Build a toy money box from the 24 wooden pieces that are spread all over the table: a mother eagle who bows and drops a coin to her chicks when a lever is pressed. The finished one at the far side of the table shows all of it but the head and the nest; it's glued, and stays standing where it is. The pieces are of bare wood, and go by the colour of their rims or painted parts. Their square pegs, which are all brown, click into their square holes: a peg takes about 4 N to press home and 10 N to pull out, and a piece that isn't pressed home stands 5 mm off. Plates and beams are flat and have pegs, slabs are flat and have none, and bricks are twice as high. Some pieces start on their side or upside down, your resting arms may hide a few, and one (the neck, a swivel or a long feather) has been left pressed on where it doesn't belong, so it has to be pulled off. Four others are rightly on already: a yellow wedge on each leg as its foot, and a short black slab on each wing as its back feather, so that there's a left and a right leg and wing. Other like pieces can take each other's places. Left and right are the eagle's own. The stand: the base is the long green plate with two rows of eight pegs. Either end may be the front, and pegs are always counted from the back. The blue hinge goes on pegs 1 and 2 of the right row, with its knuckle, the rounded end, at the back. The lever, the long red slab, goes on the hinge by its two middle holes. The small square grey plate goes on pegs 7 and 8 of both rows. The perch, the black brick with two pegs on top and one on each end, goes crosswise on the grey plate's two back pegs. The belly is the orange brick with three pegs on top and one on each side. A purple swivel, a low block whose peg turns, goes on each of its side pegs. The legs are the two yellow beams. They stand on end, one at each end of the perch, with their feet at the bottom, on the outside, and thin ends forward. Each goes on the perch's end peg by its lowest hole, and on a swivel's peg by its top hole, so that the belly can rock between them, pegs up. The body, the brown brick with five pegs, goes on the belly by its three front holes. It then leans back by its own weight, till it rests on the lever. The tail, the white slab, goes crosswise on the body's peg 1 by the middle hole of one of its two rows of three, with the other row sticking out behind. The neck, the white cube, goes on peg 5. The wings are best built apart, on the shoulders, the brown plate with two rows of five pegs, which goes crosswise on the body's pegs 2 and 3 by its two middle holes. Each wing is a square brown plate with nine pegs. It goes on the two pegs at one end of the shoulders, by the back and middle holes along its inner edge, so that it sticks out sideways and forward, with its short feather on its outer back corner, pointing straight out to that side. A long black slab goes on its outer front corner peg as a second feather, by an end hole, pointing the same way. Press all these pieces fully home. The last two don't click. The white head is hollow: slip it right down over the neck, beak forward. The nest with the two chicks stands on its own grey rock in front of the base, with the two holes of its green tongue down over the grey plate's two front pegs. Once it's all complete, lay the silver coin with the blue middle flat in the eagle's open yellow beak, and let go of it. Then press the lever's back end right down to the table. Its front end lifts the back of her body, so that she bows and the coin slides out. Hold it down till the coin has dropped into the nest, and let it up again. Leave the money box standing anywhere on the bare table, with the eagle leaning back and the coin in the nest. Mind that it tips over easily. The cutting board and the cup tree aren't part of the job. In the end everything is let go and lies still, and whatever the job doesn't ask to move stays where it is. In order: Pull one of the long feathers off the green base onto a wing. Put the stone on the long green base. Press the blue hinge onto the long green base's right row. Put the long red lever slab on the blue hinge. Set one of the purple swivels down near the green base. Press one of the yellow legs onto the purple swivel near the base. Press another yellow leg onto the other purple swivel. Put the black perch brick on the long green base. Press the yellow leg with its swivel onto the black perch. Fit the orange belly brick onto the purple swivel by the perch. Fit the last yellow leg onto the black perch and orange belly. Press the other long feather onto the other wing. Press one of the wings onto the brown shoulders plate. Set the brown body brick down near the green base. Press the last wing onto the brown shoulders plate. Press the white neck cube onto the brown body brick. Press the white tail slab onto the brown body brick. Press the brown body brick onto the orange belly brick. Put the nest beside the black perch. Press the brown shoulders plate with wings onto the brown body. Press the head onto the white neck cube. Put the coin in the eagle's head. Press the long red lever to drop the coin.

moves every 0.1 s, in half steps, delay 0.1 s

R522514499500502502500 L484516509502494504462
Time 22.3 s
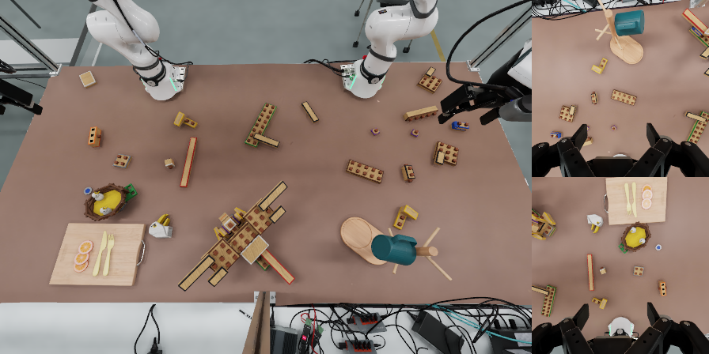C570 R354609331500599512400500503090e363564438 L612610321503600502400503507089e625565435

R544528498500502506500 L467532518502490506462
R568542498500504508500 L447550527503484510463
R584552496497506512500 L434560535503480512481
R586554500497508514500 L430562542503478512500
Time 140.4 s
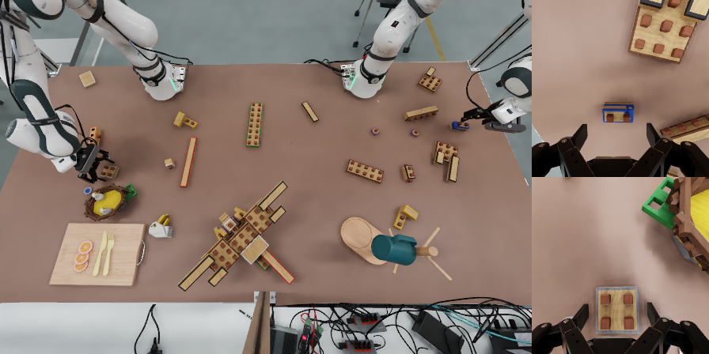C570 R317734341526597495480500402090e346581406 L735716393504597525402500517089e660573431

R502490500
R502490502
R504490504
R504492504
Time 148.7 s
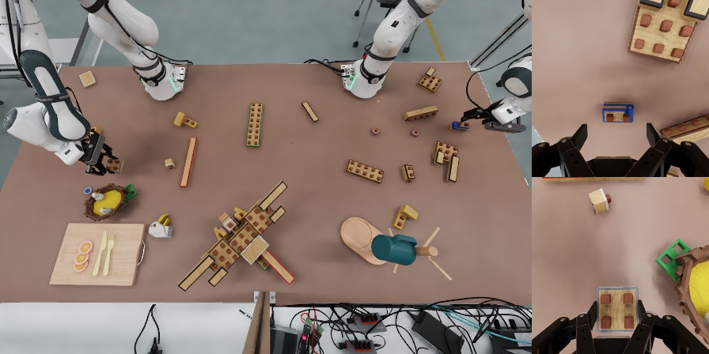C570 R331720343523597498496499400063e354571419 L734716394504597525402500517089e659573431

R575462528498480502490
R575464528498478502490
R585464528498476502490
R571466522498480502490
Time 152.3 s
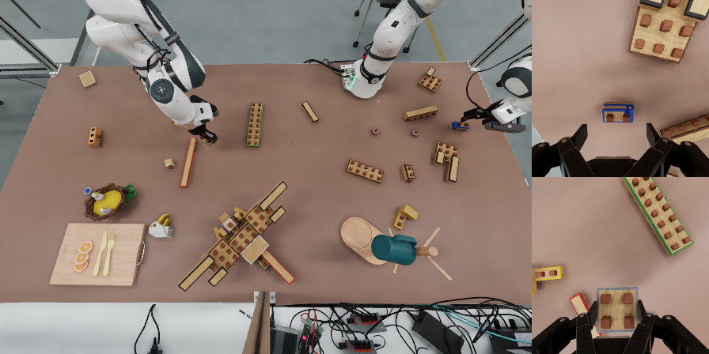C570 R437709372508599515586501449063e379566435 L734716394504597525402500517089e659573431

R590508505510478499490
R592510505510478499490
R602510507510474499490
R588510505508480498490
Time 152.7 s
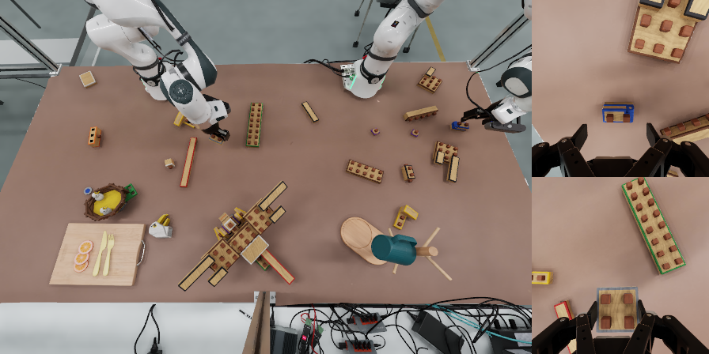C570 R449710374507598517591501459063e382568430 L734716394504597525402500517089e659573431

R592512507510478499490
R592514507510478499490
R600516509510474499490
R588514505510480499490
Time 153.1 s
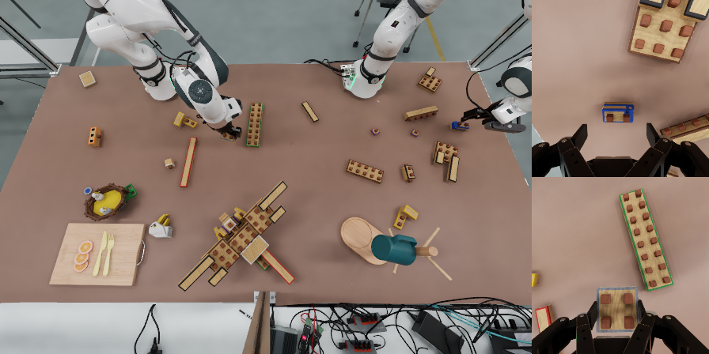C570 R459711377505598519595501468063e386571426 L734716394504597525402500517089e659573431

R586520504510480497490
R580522504510480497490
R576524502510480499490
R570522502510482499490
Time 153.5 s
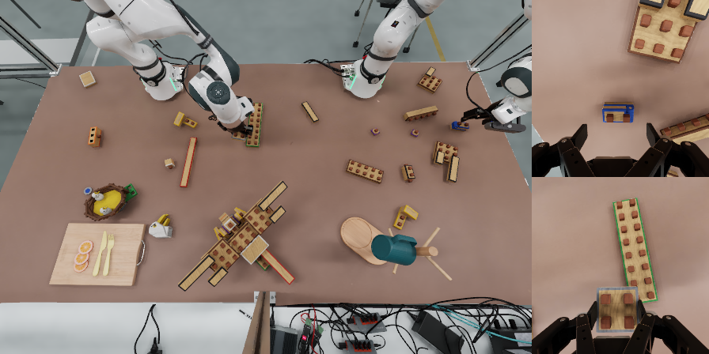C570 R471714379504598521598500480063e392576421 L734716394504597525402500517089e659573431

R558516499508484498490
R546518496508488498490
R534520494508490498490
R528518493508490498490
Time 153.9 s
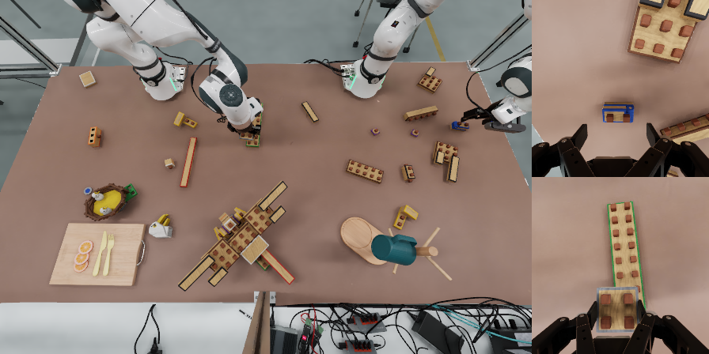C570 R478717381503597523599500486063e396579417 L734716394504597525402500517089e659573431

R524518493508490498490
R524518493508490498490
R524518493506490498490
R526518493506490498490
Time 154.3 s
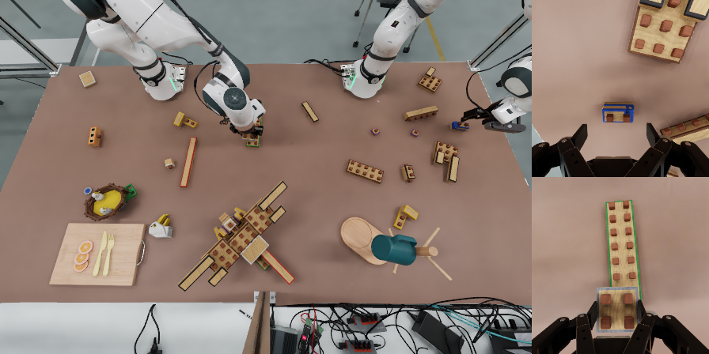C570 R480720381502597523599500488063e397582415 L734716394504597525402500517089e659573431

R524512493506492498490
R520508491506494498490
R516504491506494498490
R513502489506496498490
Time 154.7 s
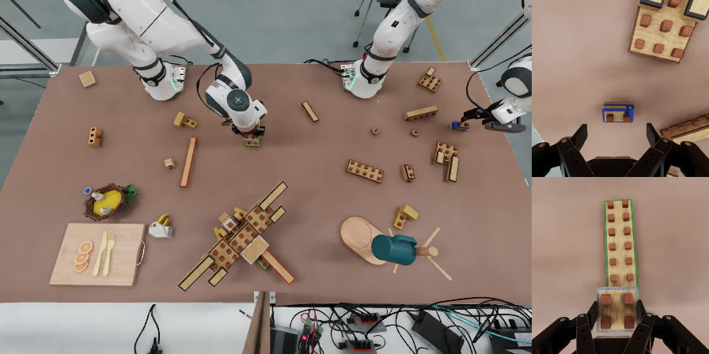C570 R481721382502597524599501490063e399583413 L734716394504597525402500517089e659573431

R513502491506496498490
R511502491506496498490
R508502494
R504502496
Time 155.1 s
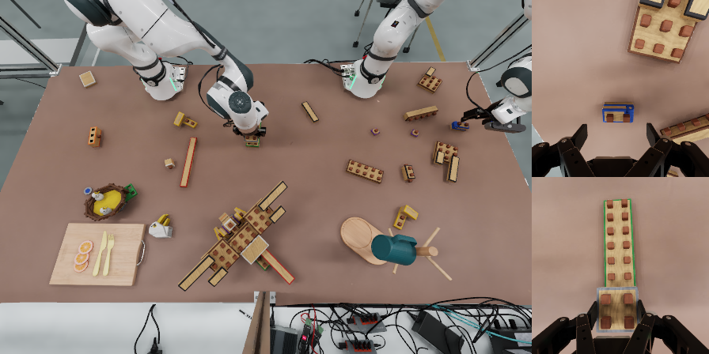C570 R483721381502597525600500492063e399584412 L734716394504597525402500517089e659573431

hold
hold
R498496504
R500494506
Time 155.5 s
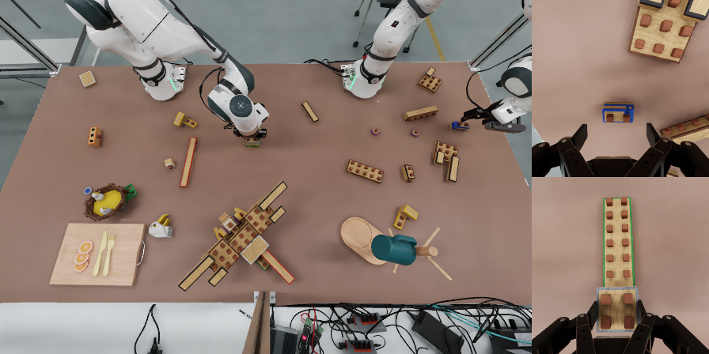C570 R483722380502597526600500492063e400586411 L734716394504597525402500517089e659573431

R500494506
R498496506
R498496504
R496496504
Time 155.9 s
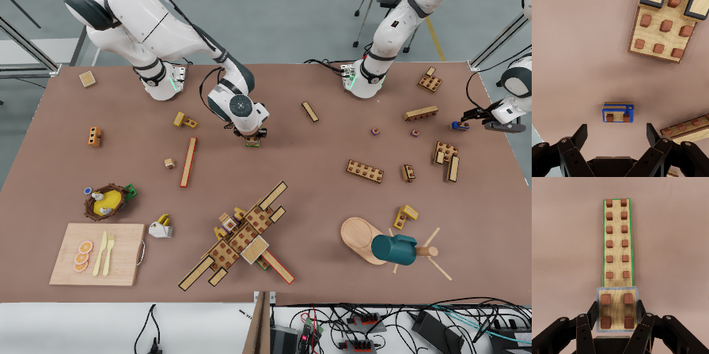C570 R484722380502596526600500492063e399586411 L734716394504597525402500517089e659573431

R496496504
R496496504
R496496504
R496498504
R496498504
R496498502
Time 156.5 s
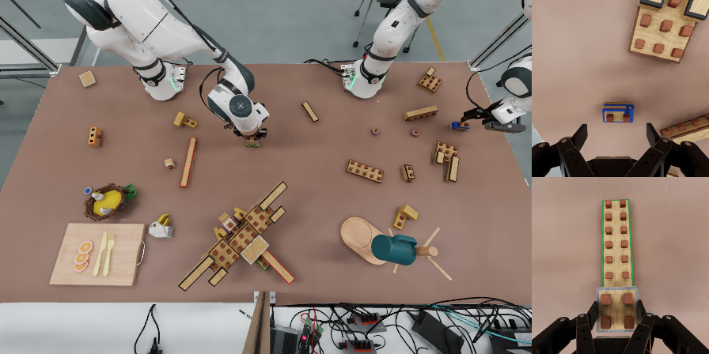C570 R484722380502596527600500492063e399586411 L734716394504597525402500517089e659573431

R496498502
R496498502
R496496502
R496496500
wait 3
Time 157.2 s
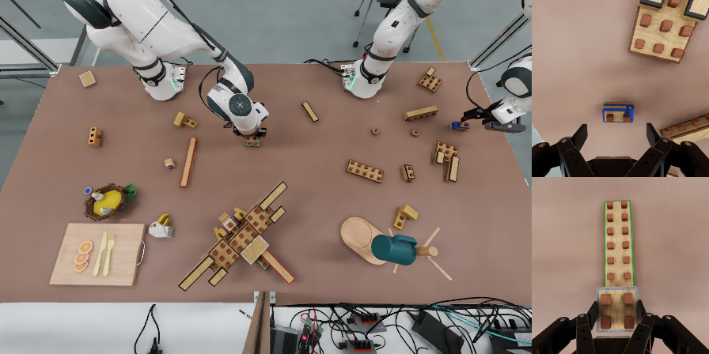C570 R483721381502596527600500492063e399585411 L734716394504597525402500517089e659573431

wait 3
R504506500
R506510502496500500490
R506516502
R506520502
R506522500
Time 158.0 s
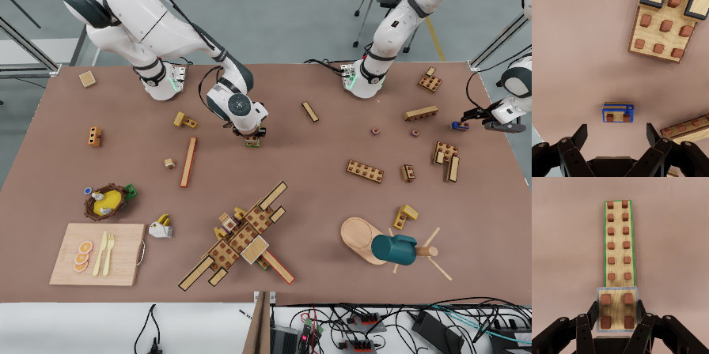C570 R483722381502596526600500492063e399585412 L734716394504597525402500517089e659573431

R506524498
R508520496
R508518496
R510518495
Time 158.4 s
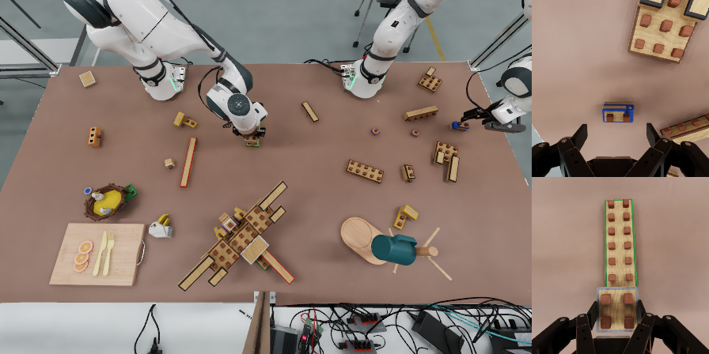C570 R482723381502596526600500492063e399585412 L734716394504597525402500517089e659573431

R510516495
R510516495
R510516495
R508516494
R506516496
R504514494
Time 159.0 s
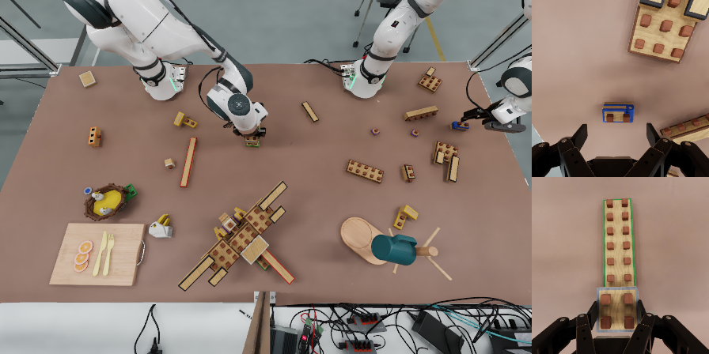C570 R483724382503597526600499492063e399585411 L734716394504597525402500517089e659573431

R504508492
R504502492
R504496492
R504496494
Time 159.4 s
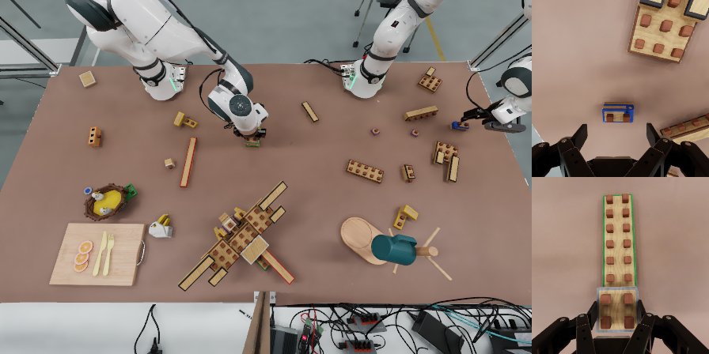C570 R483725381502597525600500492063e400586411 L734716394504597525402500517089e659573431

R502496496
hold
hold
R498500504
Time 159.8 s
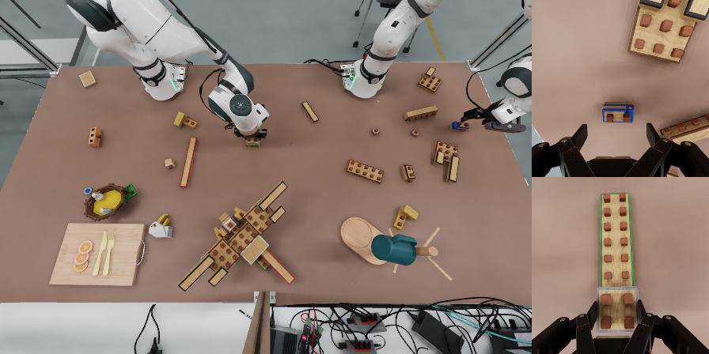C570 R484725380503597524600499492063e400586411 L734716394504597525402500517089e659573431

R498500504
hold
hold
hold
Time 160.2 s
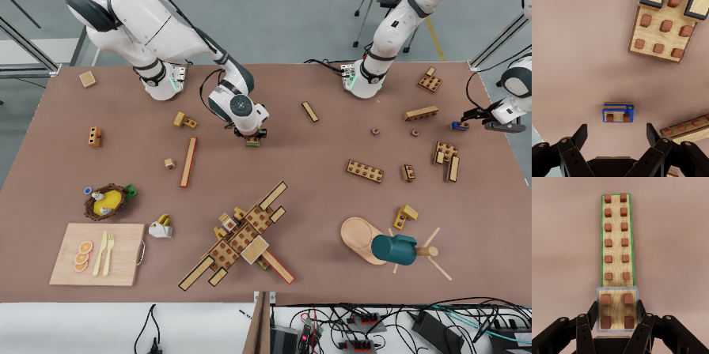C570 R483725381502597525600500492063e400586411 L734716394504597525402500517089e659573431

hold
R500502500
R500504500
R500506500
R500508500
R500506500
R500504500
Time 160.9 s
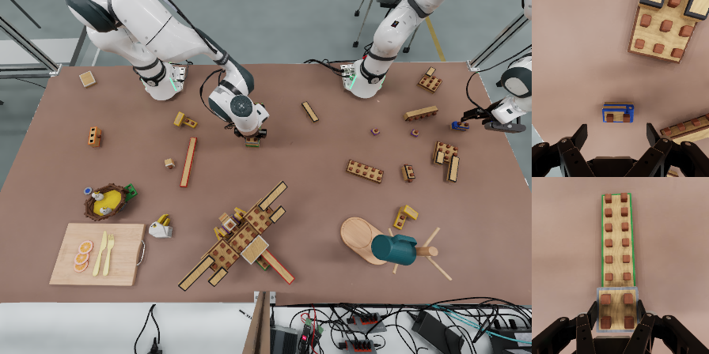C570 R483726381502597525600500492063e400587410 L734716394504597525402500517089e659573431

hold
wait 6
R502502498
R500504498
R500506500
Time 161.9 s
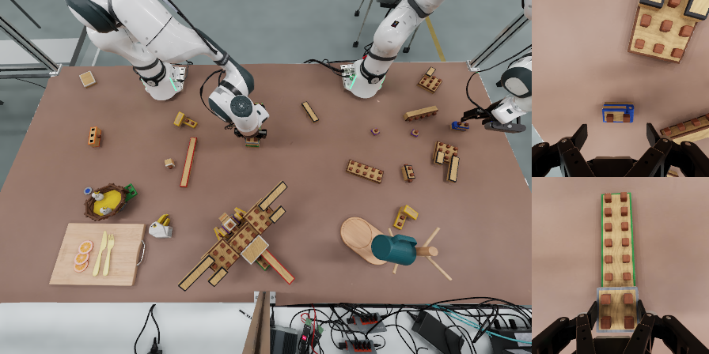C570 R483726381502597525600500492063e400587410 L734716394504597525402500517089e659573431

R500508500
R498510500
R498510500
R498510500
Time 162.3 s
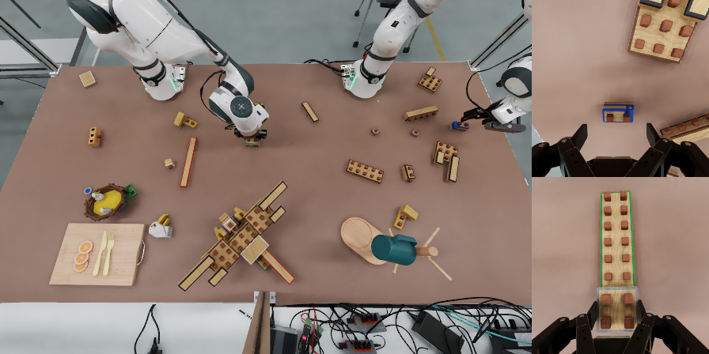C570 R483727381502597525600500492063e401587410 L734716394504597525402500517089e659573431

R498514502
R498514502
R498512502
R498512502
R498512502
R498512502
R498512502
R498512502
R498512502
R498508500
R500504500
R500500498
R500494498
R500488498
R500484498
R500478498494500500490
R498472498490500501490
R498472500490500501490
R496472504494500502490
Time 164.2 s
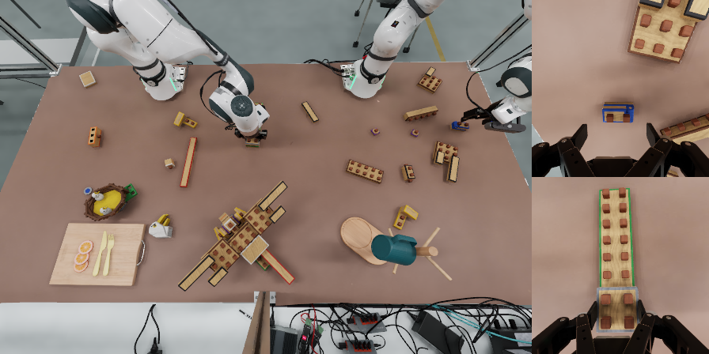C570 R484727380502597523600500492063e401587410 L734716394504597525402500517089e659573431

R492472504
R490474503
R488474501
R488474501
R488474501
